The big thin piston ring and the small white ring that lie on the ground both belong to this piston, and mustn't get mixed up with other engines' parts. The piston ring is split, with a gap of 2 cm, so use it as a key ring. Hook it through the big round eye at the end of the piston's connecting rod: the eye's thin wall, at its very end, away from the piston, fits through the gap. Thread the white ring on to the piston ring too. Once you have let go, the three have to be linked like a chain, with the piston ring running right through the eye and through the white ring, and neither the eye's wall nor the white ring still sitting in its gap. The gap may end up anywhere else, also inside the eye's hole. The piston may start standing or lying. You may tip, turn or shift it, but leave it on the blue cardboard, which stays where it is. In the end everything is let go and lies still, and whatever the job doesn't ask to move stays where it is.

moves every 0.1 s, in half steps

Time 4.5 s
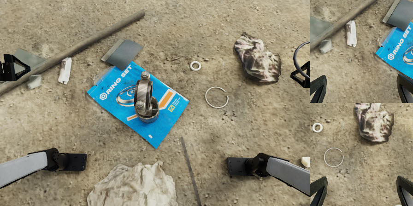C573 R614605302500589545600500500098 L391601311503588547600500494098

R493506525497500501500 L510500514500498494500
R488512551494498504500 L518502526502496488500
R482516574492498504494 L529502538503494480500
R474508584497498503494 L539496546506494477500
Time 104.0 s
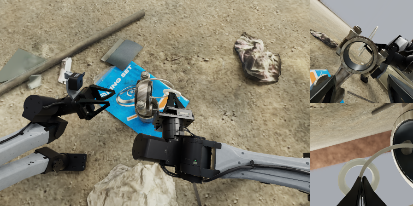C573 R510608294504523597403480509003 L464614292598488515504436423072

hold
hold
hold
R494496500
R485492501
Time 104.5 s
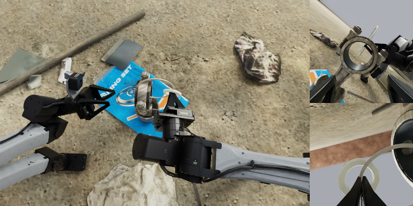C573 R510608294504524597402480509003 L464614292598488515504436423072

R476494502
R473498503
R476502502
R478500501499498502498
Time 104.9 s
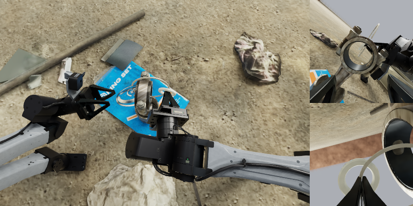C573 R507607295504524597402480509003 L464614292598488515504436423072

R485500499492498505498
R488500498485496507498
R488502498478496513498
R487506500474496518498
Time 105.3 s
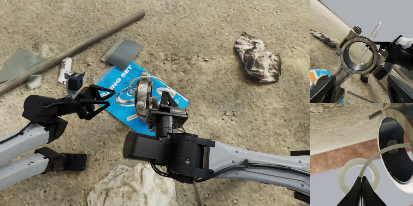C573 R505606294502531595403479509003 L464614292598488515504436423072

R488510504467496520498
R489512507463496521498
R490514509458496521498
R491516512456496520498
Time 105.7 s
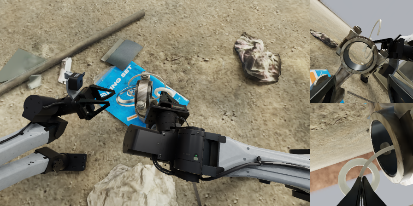C573 R504606293495547588405472510003 L464614292598488515504436423072

R491520512455496520498
R490522511455496520498
R490524511453496519498
R490524509453496519498
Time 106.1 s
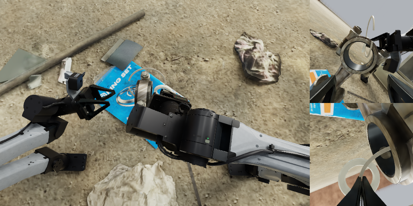C573 R503608295490565575407467516003 L464614292598488515504436423072

R489524507451494518498
R490526505450494520498
R488526504450494520498
R489528502451494518498
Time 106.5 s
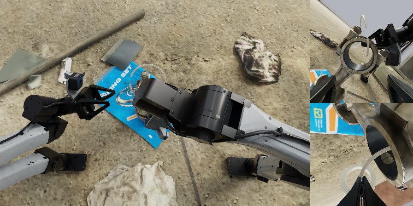C573 R503610297483579559410464522003 L464614292598488515504436423072

R487528502451494518498
R487528500450494520498
R488526498450494520498
R489524496450492520498
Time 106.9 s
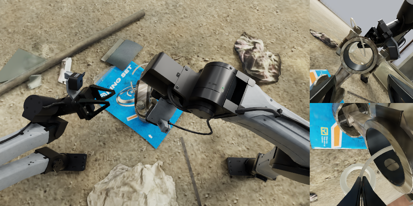C573 R503614298477588542412463529003 L464614292598488515504436423072

R488524493449492522498
R490524492449492522498
R489524490449490522498
R487524489451490523498
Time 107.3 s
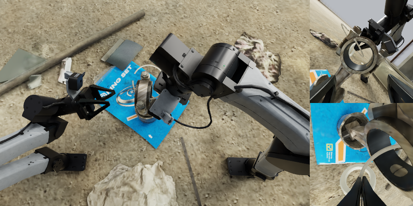C573 R503618298468593518415463538003 L464614292598488515504436423072

R488522487451490523498
R490522486451490525498
R490522486451490525498
R491524484450490527498
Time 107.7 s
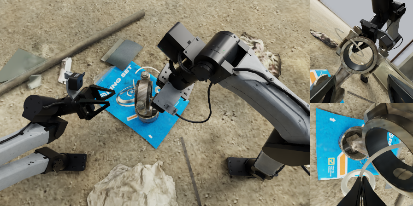C573 R502621298458591498419463545003 L464614292598488515504436423072

R492534482450488527498
R492538480450488527498
R492538480450490527498
R492534480454492526498
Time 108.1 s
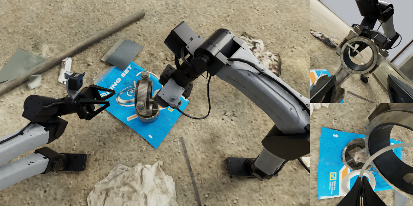C573 R502626296449583478421464550003 L464614292598488515504436423072

R493524483465492521498
R497520486469494521498
R498520489471494521498
R502522490472496518498
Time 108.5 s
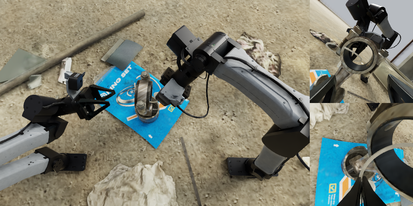C573 R501628294443575468423464553003 L464614292598488515504436423072

R501520492472496518498
R499520491474498520498
R500522494477498517498
R505516493481498512498
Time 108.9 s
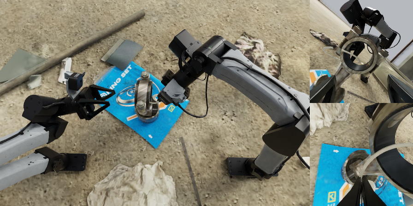C573 R500631294438569461425464555003 L464614292598488515504436423072

R504506495486498510498
R503506497488500509498
R504508499489500507498
R506510500490500505498
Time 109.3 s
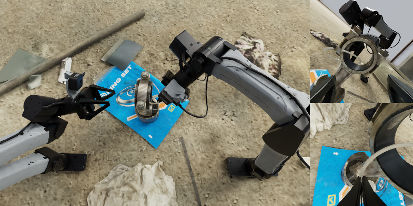C573 R500631293437566459426463556003 L464614292598488515504436423072

R504506499492500504498
R503506499
R501504498
hold
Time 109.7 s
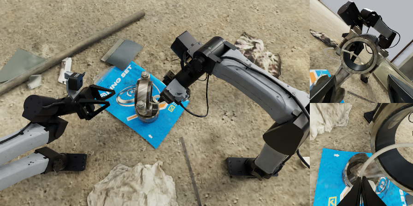C573 R500631293436564458426464557003 L464614292598488515504436423072

hold
hold
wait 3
R502504501496498501498
R503508499489494500498
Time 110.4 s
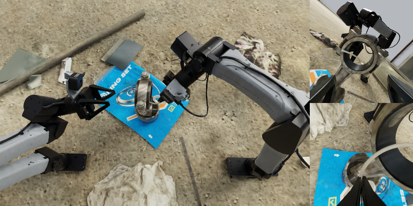C573 R501633293437564456426466557003 L464614292598488515504436424072

R503510499485492501498
R497500501487490506498
R497494503492490505498
R497496503494492506498
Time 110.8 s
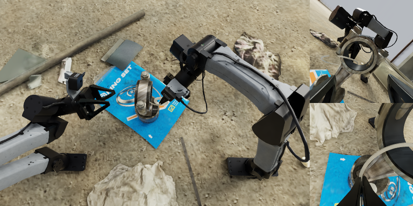C573 R502635292438558446423472558003 L464614292598488515504436424072

R496494505500494506498
R496492505
R496492505
R498490506
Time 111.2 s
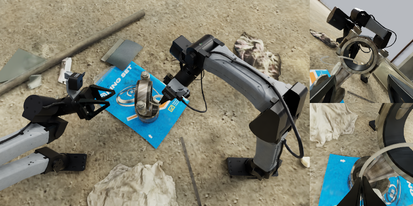C573 R501635292438556445423471557003 L464614292598488515504436424072

R498490506
R499492504
R499494502
hold
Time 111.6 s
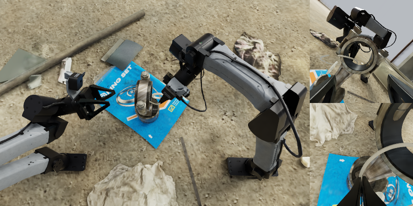C573 R501635292438556445423471557003 L464614292598488515504436424072

R500496500
R500496500
R500496500
R499496497
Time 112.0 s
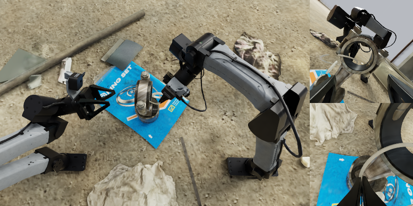C573 R501634293438557446423470556003 L464614292598488515504436424072

hold
hold
R501498498500500500519
R501498498500500500519
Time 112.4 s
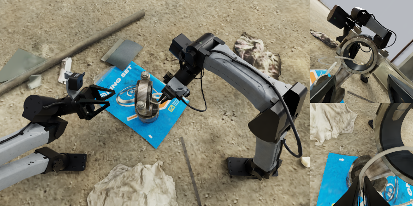C573 R501634293438557446423470556008 L464614292598488515504436424072

R501498498500500500513
hold
hold
hold
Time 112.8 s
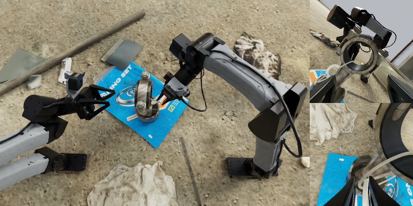C573 R501634293438557446423470556021 L464614292598488515504436424072

R507494505500504500500
R516490510500506500500
R529486515499510497500
R539482521501514498500
R550480520499518497500
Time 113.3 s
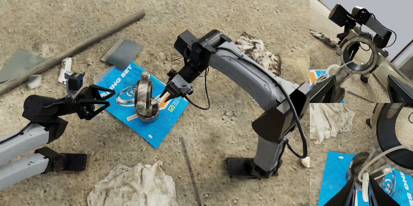C573 R505632295436557449426469559021 L464614292598488515504436424072

R555482520497518497500
R560486522497520497527
R560492522498518495527
R552496515498516495512
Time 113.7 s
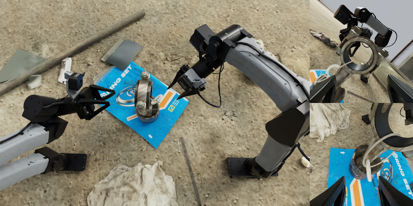C573 R514629300431557455432470566047 L464614292598488515504436424072

R543498511497512497532
R538500505497510497532
R536502507497510497515
R533502503499508497500
